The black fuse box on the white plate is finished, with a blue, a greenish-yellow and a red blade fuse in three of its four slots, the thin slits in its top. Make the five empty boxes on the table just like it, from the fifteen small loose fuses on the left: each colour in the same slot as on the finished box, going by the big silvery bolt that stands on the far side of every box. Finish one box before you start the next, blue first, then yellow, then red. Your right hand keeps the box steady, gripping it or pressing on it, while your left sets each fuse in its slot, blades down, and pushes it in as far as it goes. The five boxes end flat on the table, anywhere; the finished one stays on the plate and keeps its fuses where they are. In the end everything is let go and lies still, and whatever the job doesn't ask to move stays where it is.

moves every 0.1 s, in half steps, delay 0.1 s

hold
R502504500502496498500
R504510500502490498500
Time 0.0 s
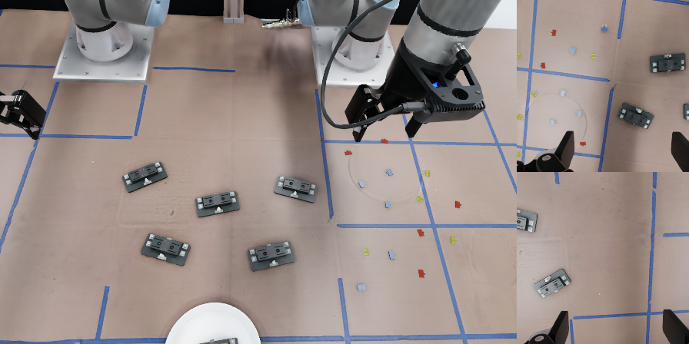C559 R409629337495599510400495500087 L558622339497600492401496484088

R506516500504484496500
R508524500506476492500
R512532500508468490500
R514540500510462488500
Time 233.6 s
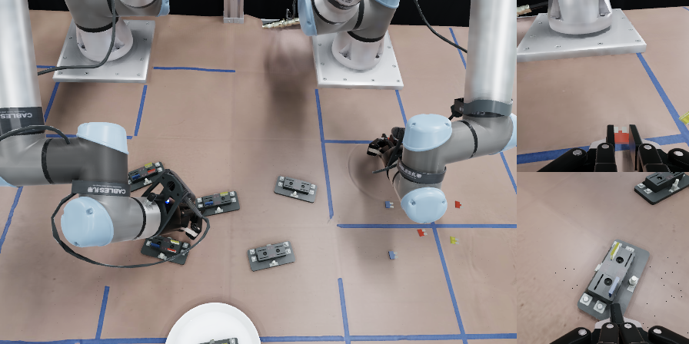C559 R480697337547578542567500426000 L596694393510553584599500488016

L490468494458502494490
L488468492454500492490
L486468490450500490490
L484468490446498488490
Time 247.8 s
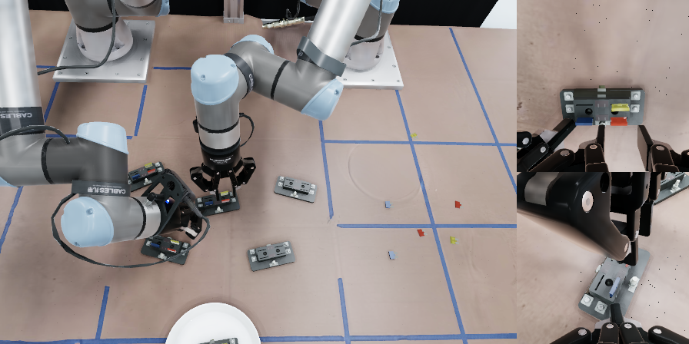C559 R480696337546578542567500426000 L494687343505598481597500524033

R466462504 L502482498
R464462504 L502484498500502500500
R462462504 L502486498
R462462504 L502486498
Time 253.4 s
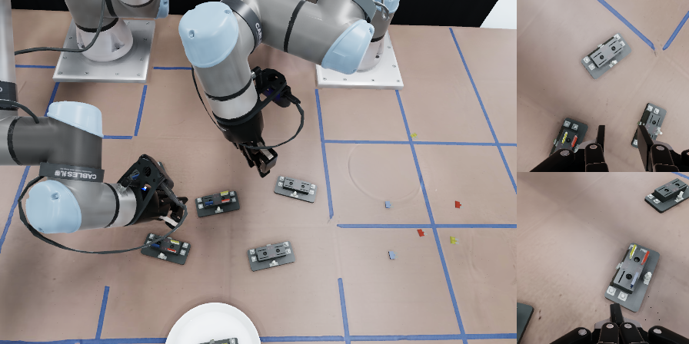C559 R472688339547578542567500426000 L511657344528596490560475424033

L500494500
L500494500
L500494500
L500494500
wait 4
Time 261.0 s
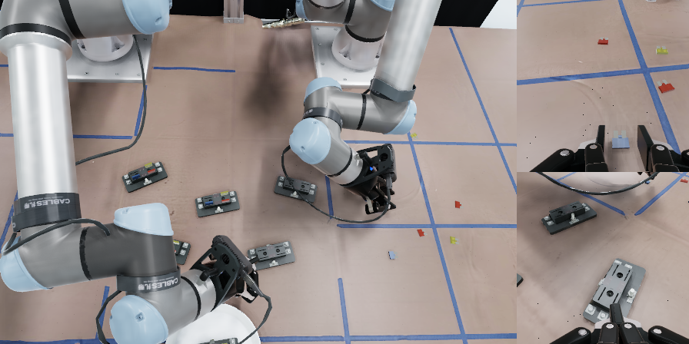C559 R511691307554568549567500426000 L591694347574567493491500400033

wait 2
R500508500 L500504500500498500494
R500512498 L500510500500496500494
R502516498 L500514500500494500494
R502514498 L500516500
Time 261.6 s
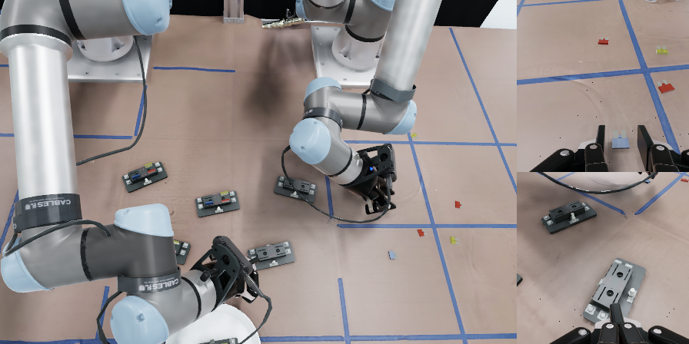C559 R511691307554568549567500426000 L591694347574567494492500400030

R502514498 L500516500
R500514498 L500512500
R500514498 L500510500
R500514498 L500508500
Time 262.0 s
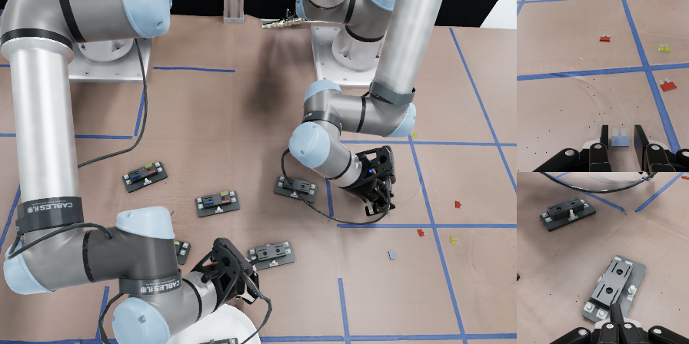C559 R512693307554568549567500426000 L591696347574567495493500400026

R500514500 L500508502
R500512500 L500508502
R500512500 L500508502
R500512500 L500508500
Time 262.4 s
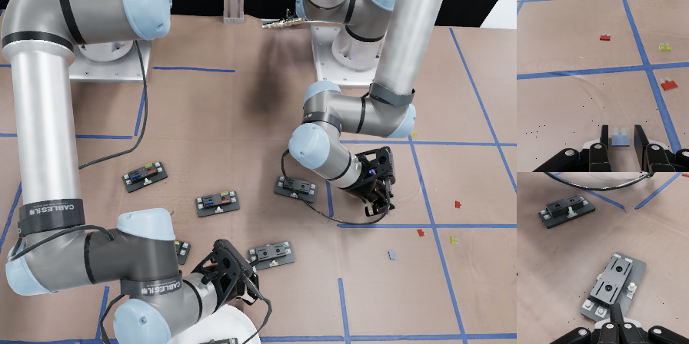C559 R512694307554568549567500426000 L591696347574567495493500400026

R500510500 L500508500
R500510500 L500508502
R500510500 L500506500
R500510500 L500506500
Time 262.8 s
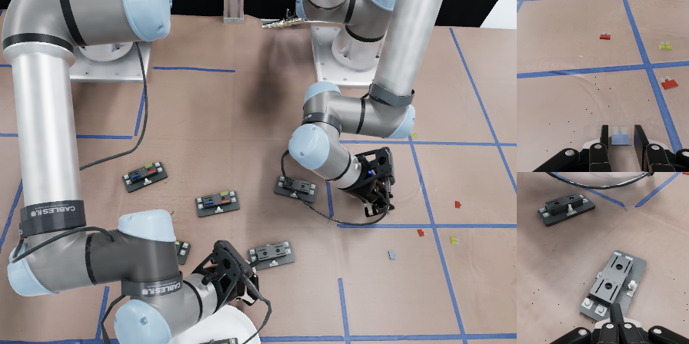C559 R512695307554568549567500426000 L591697347574567495493500400026

R500510500 L500506502
R500510500 L500508500
R500508500 L500506500
R500508502 L500506502
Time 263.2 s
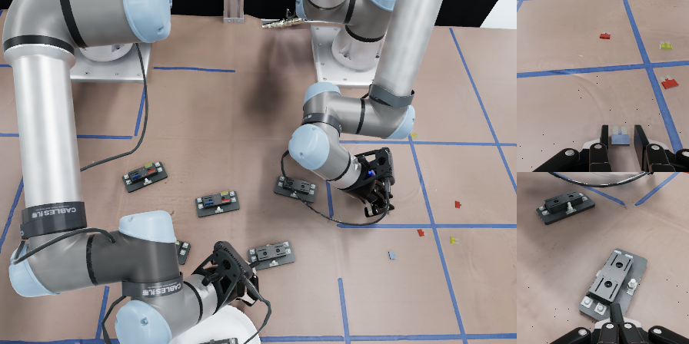C559 R512696307554568549567500426000 L591697347574567495493500400026

R500508502 L500506502
R500506502 L500506502
R500506500 L500506502
R500504500 L500506502
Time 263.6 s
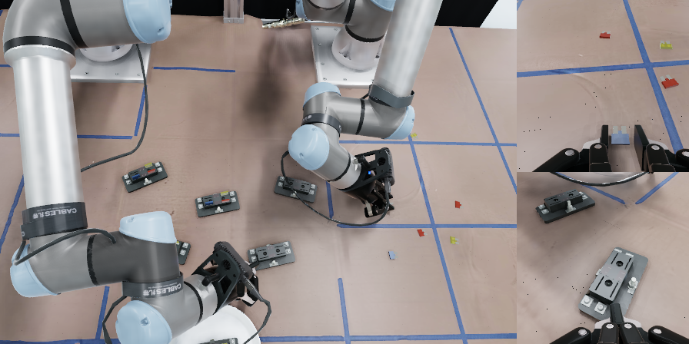C559 R512697307554568549567500426000 L591697346574567495493500400026

L500504502
L500504502
hold
hold
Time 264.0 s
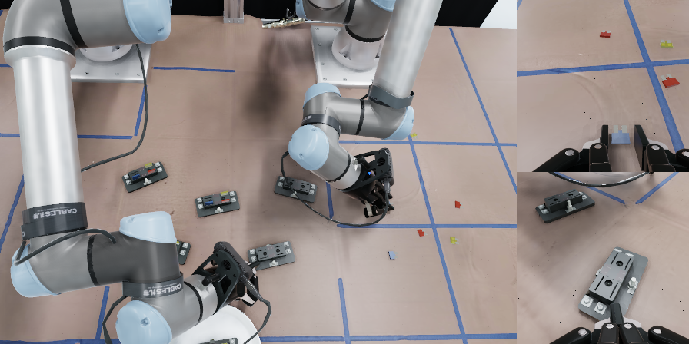C559 R512697307554568549567500426000 L591698347574567495493500400026

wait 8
L500500500500500500473
L500500500500500500473
L500500500500500500473
hold
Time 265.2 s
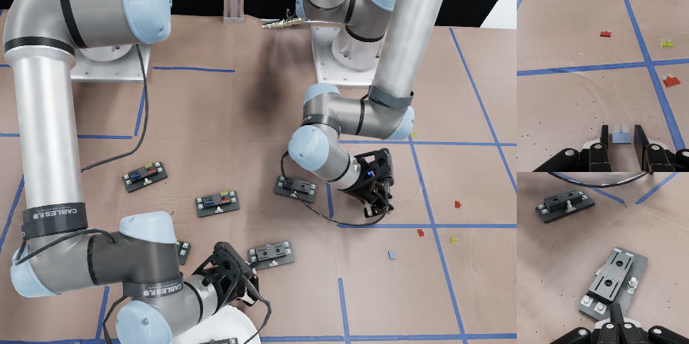C559 R512697307554568549567500426000 L591698347574567495493500400019

L500500500500500500481
L500500500500500500484
L500500500500500500484
L500500500500500500484
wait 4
L500488500
L500476500
L498470498500500502490
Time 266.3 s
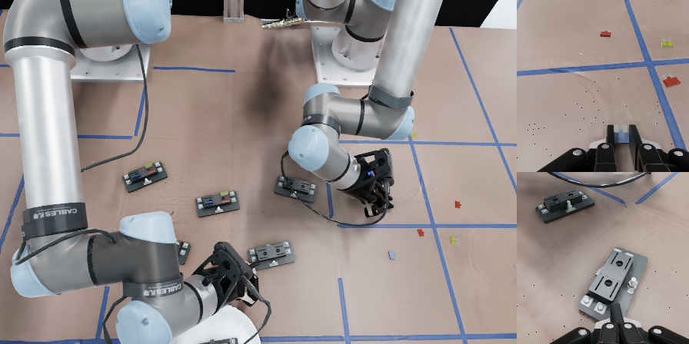C559 R512697307554568549567500426000 L591698347574567496493501400016

L498468498498500504490
L496470496496498506490
L496474496494498508490
L496476496492496510490
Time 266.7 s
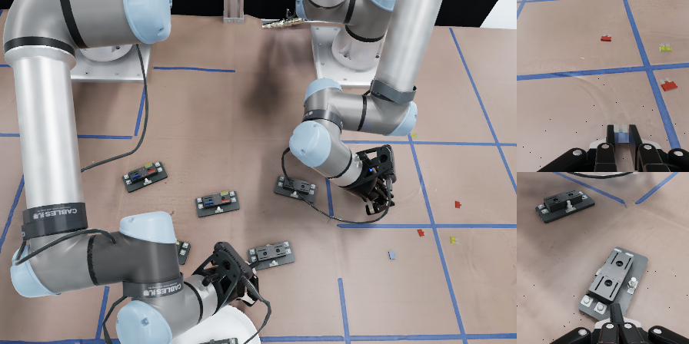C559 R512697307554568549567500426000 L591694347573568495494500400017

L494476496490494510490
L494476496488492512490
L492476496484490512490
L492478496482488514490
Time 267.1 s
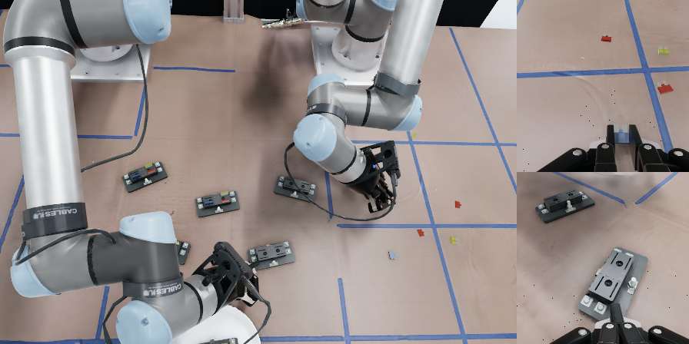C559 R512697307554568549567500426000 L590692346570571494496495400017

L492478494480488514490
L492478494478486514490
L490476494476484516490
L490476494474482516490
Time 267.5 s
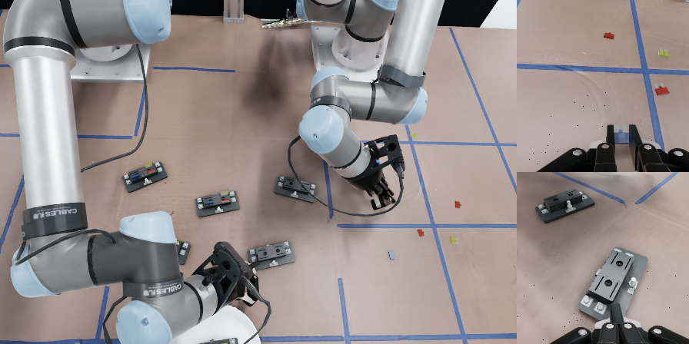C559 R512697307554568549567500426000 L589689346566574492502487401017

L490476492472480518490
L488476492470476518490
L488478492468476520490
L492482494474480516490
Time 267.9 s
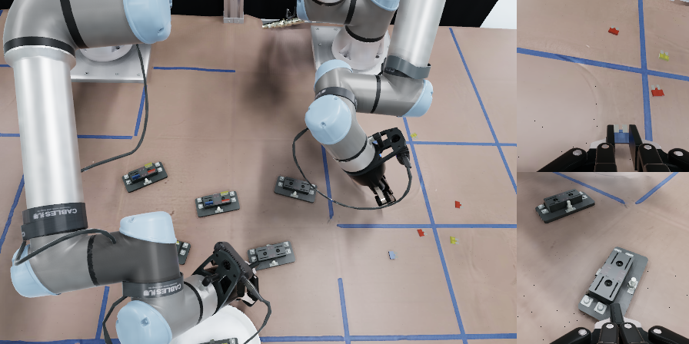C559 R512697307554568549567500426000 L587687345562578489512477403017

L492482494474480516490
L492484494476480516490
L492484494478480514490
L492484494478480514490
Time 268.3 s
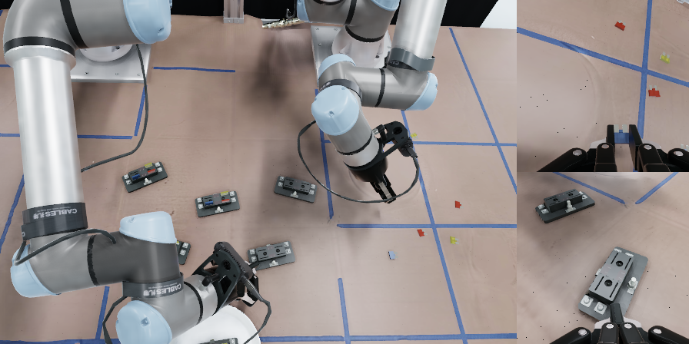C559 R512697307554568549567500426000 L586685345558580486522468408017

L492484494478480514490
L492486496478480514490
L494486496480482514490
L494488496482484512490
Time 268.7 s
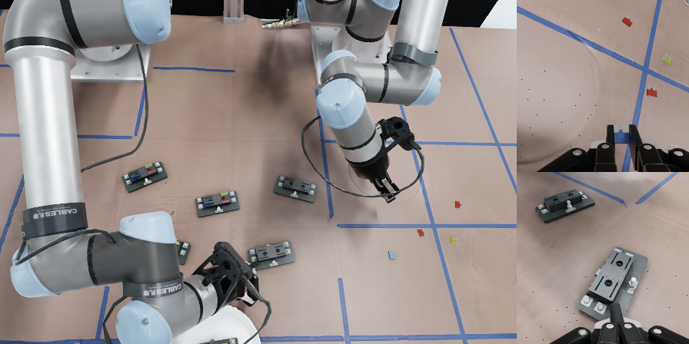C559 R512697307554568549567500426000 L585684344554582483531462413017

L496488496482484512490
L496488496484486512490
L496490496484486510490
L496490496486486510490
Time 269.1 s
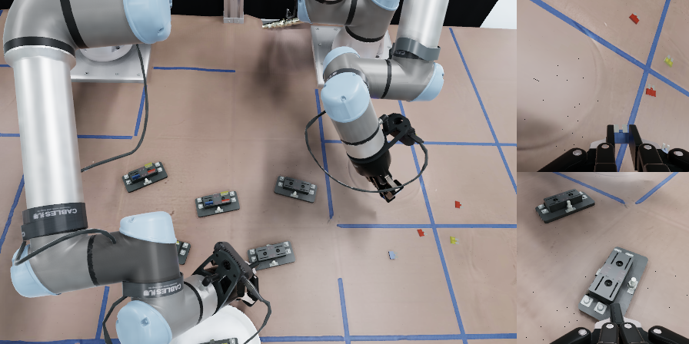C559 R512697307554568549567500426000 L584683344551584481538458418017

L496490496486486510490
L496490496486486510490
L496490496486486510490
L496490496486486510490
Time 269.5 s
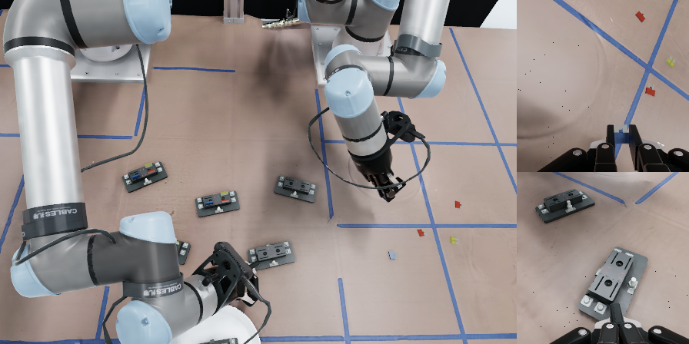C559 R512697307554568549567500426000 L584682344549585479545455423017

L496490496486486510490
L496490496486486510490
L496490496486486510490
L496492496490488510490
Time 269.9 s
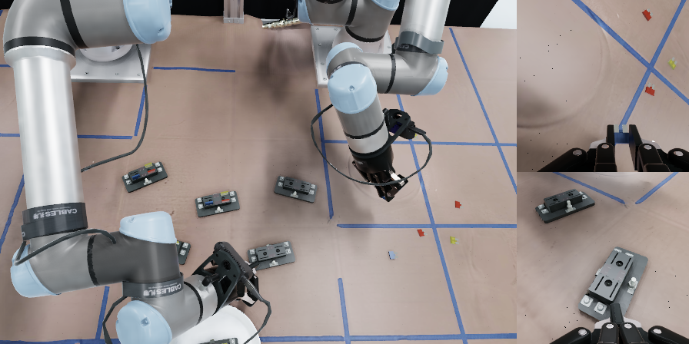C559 R512697307554568549567500426000 L583682343547585477551453428017

L498492498492492506490
L498494498496496504490
L500496498
L500496498
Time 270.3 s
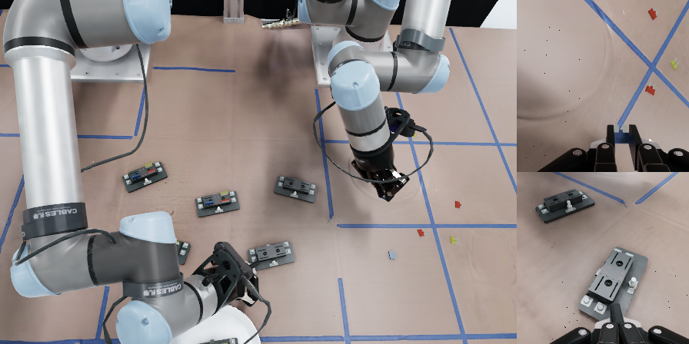C559 R512697307554568549567500426000 L583681343545586476554452431017

L502496498
L502496498
L502496498
L502496498
L500496498
L500496498
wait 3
L498498496498498500490
L490498490494494502490
L478500480488490506490
L464502468480484508490
L446506456474478512490
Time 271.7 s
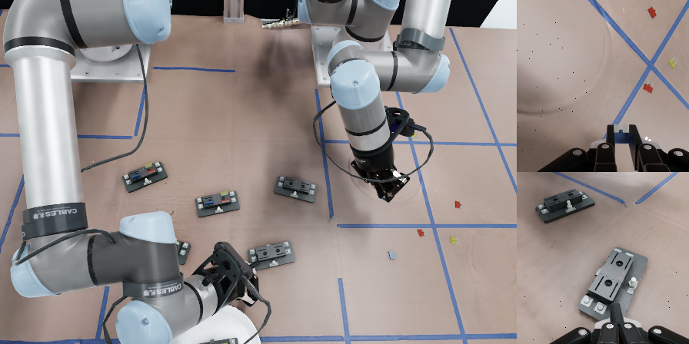C559 R512697307554568549567500426000 L582680342545586475557451434017

L431508443466472518490
L413510433460466522490
L399512425456462528490
L383512421452458532490
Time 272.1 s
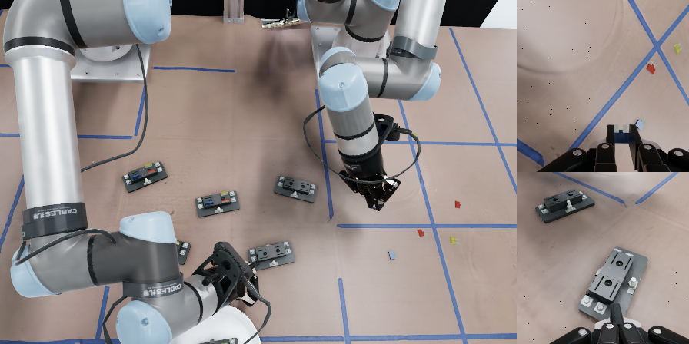C559 R512697307554568549567500426000 L573681334542585467568447449017

L371514421450454538490
L361514421448452542490
L353516425448452546490
L347518429448452550490
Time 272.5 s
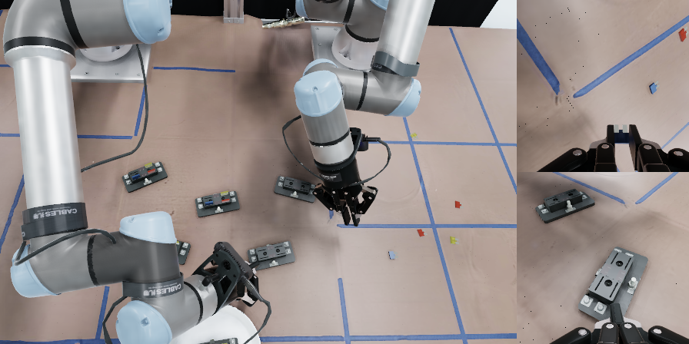C559 R512697307554568549567500426000 L558682325536582457583450475017

L343518437450454552490
L343520445454456554490
L344520453458458554490
L350520461462460554490
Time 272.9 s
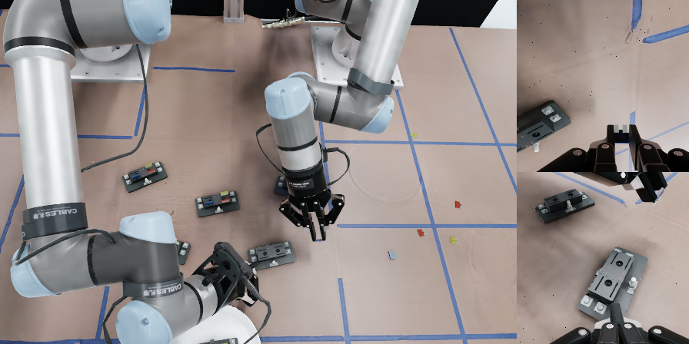C559 R512697307554568549567500426000 L539684317529579446594467501017

L360520469466464552490
L374518475472468548490
L392516481476474542490
L412514487482480534490
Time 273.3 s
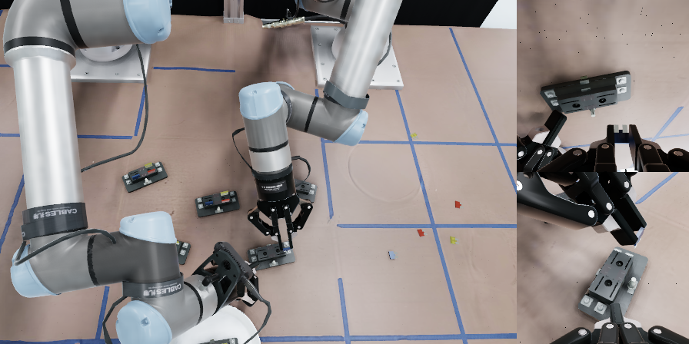C559 R512697307554568549567500426000 L523686313521576438598488519017

L436512491488486524490
L458510496492490516490
L476508498496494508490
L488506500
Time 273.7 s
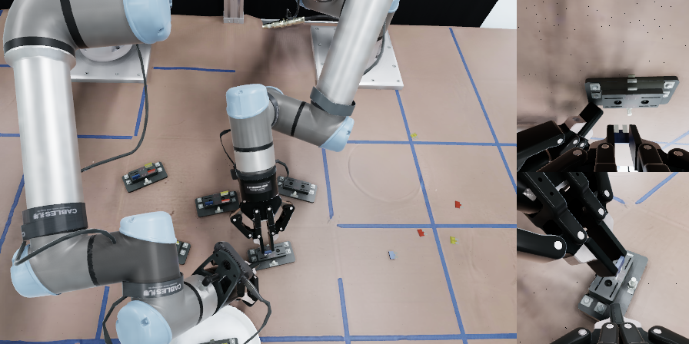C559 R512697307554568549567500426000 L516686312517575436597499525017

L494504500
L498504502
L498504502
L500504502
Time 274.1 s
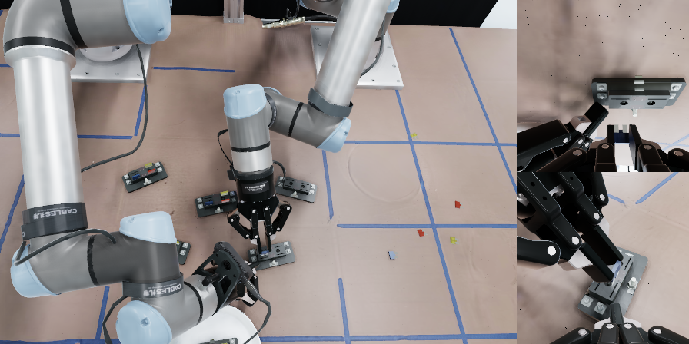C559 R512697307554568549567500426000 L515687312517574435597500525017

L500506502
L500506502
L500506502
L500506502
L500506502
L500504502
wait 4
L500506500
L500510500
L500514500
L500514500
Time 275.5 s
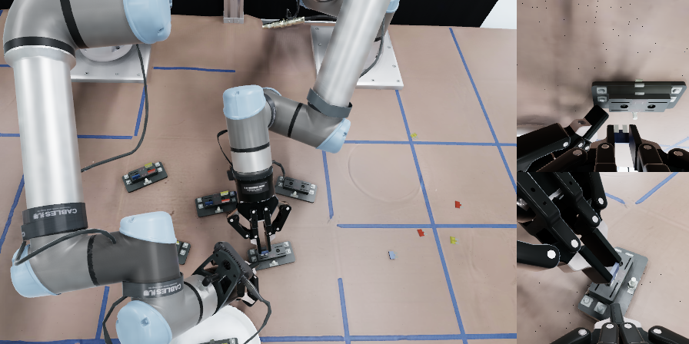C559 R512697307554568549567500426000 L515688312517575436597500525017

L500510500
L500510500
L500510500
L500510500
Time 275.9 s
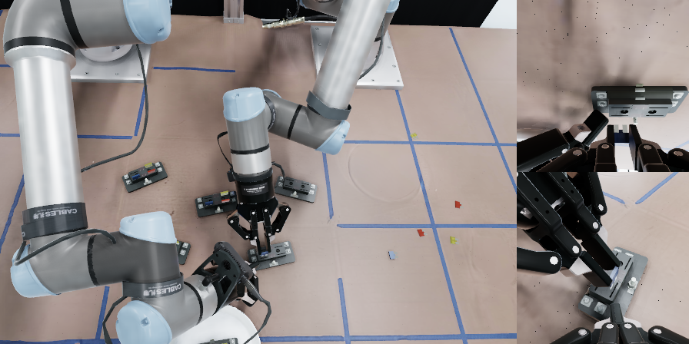C559 R512697307554568549567500426000 L515689312517575436597500525017

L500510500
L500508500
L500508500
L500508500
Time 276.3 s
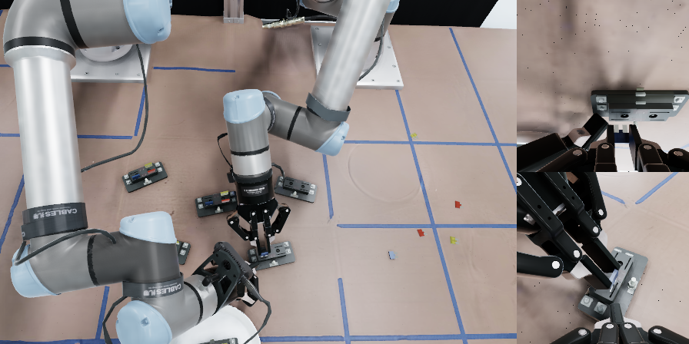C559 R512697307554568549567500426000 L515690312517575436597500525017

L500506500
L500506500
L500506500
L500504500
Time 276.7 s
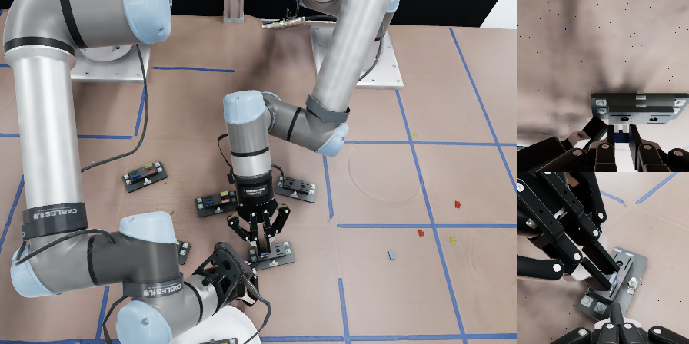C559 R512697307554568549567500426000 L515691312517575436597500525017

L500504500
hold
L500502500
L500502500
L500502500
L500502498
hold
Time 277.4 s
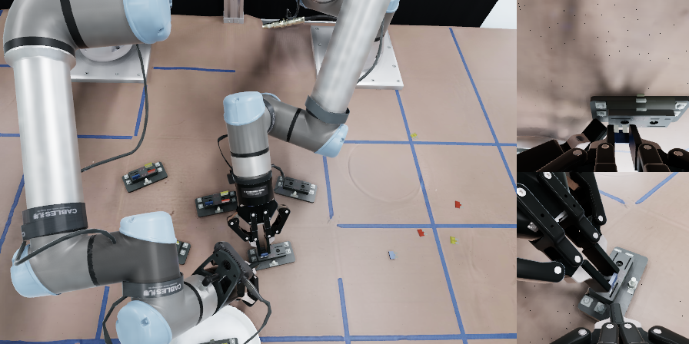C559 R512697307554568549567500426000 L515692312517574435597500525017

L500502500
hold
L500504500
hold
L500504500
L500506500
L500506500
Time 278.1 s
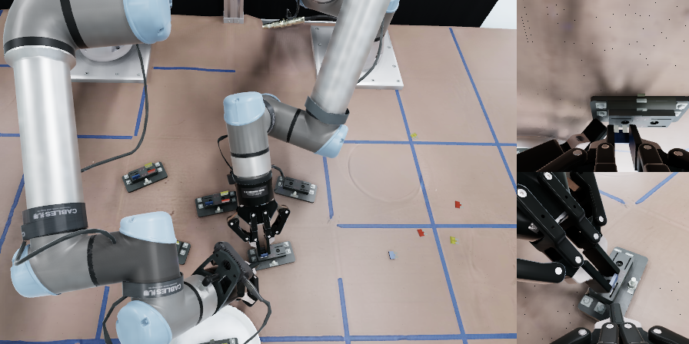C559 R512697307554568549567500426000 L515692312517574435597500525017

L500506500
L500506500
L500506500
L500506500
hold
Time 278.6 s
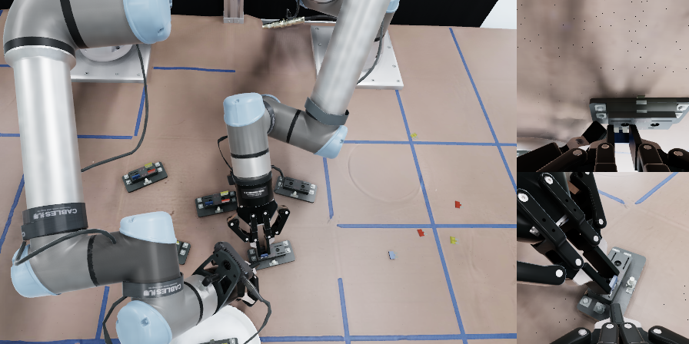C559 R512697307554568549567500426000 L515693312517574435597500525017

hold
hold
L500498498500502500514
L500498498500502500508
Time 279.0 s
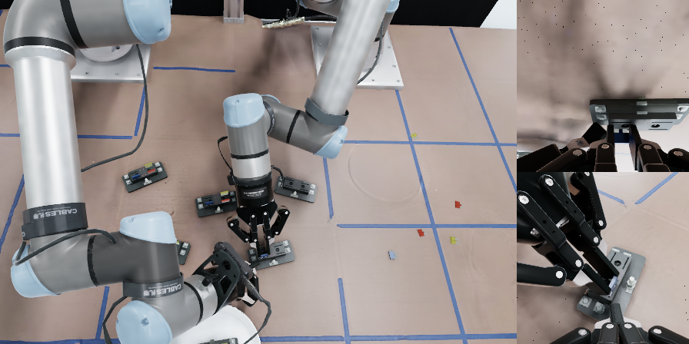C559 R512697307554568549567500426000 L515693312517574436597500525017

L502486498512500504508
L502476496522500506508
L502470496528498508508
L502470494534498510492
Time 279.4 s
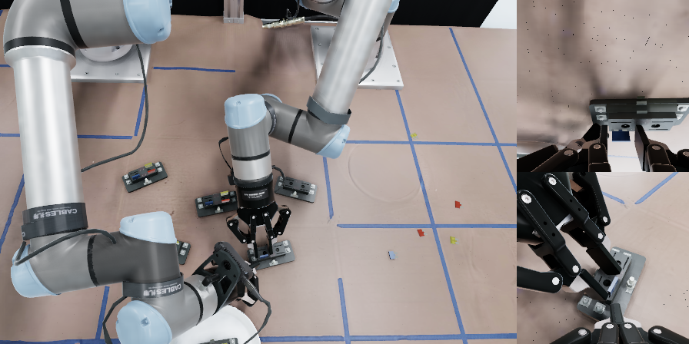C559 R512697307554568549567500426000 L515692312516578440597499525024

L502476494538496510495
L502484494534496510495
L502488496534496510483
L502492496534496510485
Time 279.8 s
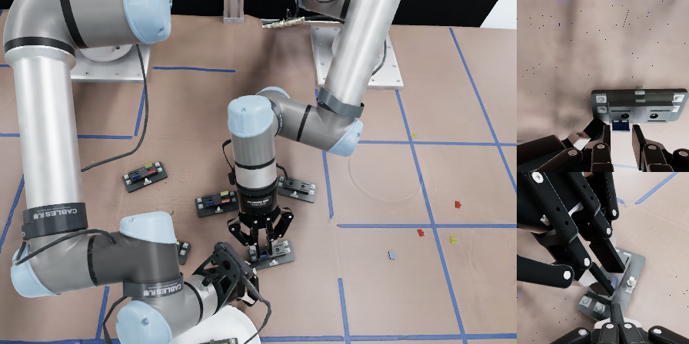C559 R512697307554568549567500426000 L515690311513587453597500526020

L502494496534496510488
L500494496528498508488
L500496496520498506494
L500498498512500504500
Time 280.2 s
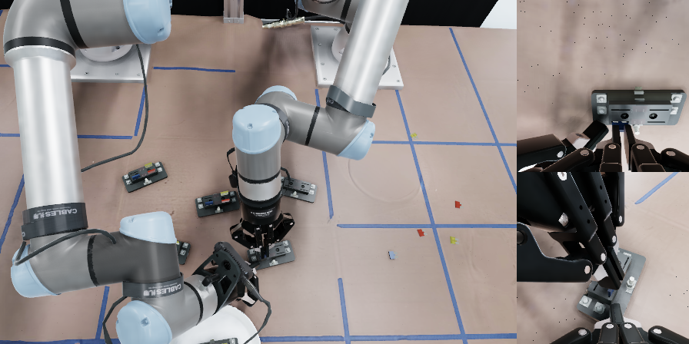C559 R512697307554568549567500426000 L515691311510593465596500527007

L500500498
hold
L500502498
hold
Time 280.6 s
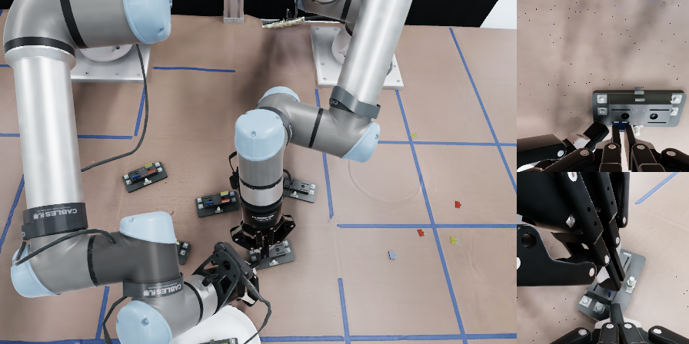C559 R512697307554568549567500426000 L515691311509594468596500527007

L502504498
L502504498
L502504498
hold
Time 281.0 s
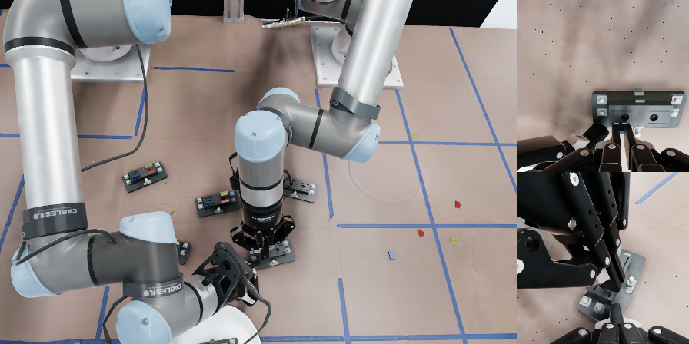C559 R512697307554568549567500426000 L515691311509594468596500527007

hold
hold
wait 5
L500490502500500500525
L500478502500500500525
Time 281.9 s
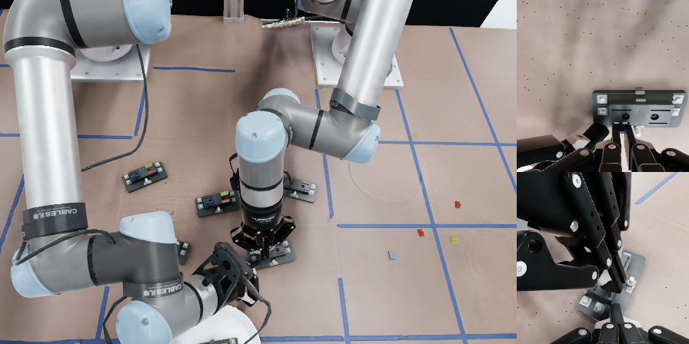C559 R512697307554568549567500426000 L515691311509594467596500527007

L500470502500500500525
L502464502500500500525
L502460500500500500517
L502462498
